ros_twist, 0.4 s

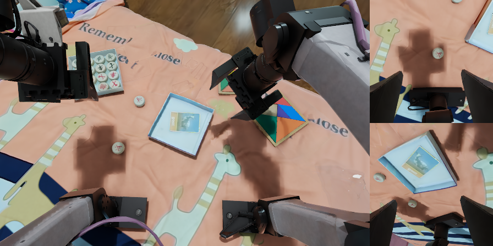R 273 -96 167, 18 18 -97, -76 -60 -25, 87. L 237 236 241, 40 0 -92, 6 -100 2, 81. Camera 49 -11 601, 35 3 -94, 4 -100 -2

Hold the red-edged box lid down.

right_twist: {linear: {x: -0.002, y: 0.079, z: -0.082}, angular: {x: 0.08, y: 0.24, z: -0.39}}
right_gripper: {position: 0.087}
left_twist: {linear: {x: -0.057, y: -0.020, z: -0.134}, angular: {x: 0.00, y: -0.02, z: 0.07}}
left_gripper: {position: 0.068}
